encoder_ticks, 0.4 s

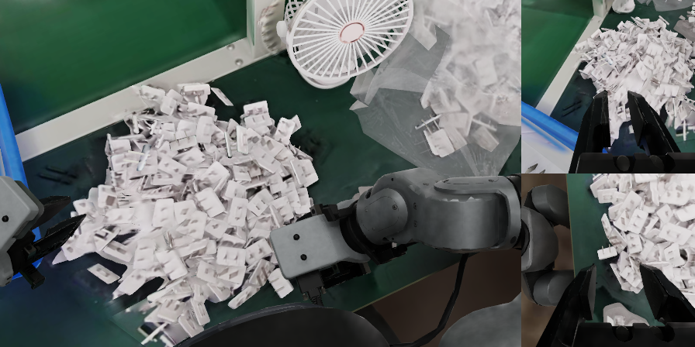R joints -35 -68 43 -53 39 57 29, 145 -66 88, 0 52 -85, 100 -1 -1, 47. L joints -17 64 -2 -12 -28 32 -59, 277 154 123, 33 -72 -62, -91 -43 1, 21. Camera 96 1 737, 24 -9 -97, -35 -94 0
1655,1279,2539,1446,2492,2696,2377,47,1858,2773,2023,1912,1730,2412,1373,21

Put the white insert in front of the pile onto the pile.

1677,1274,2539,1413,2494,2706,2356,47,1858,2773,2023,1912,1730,2412,1373,20
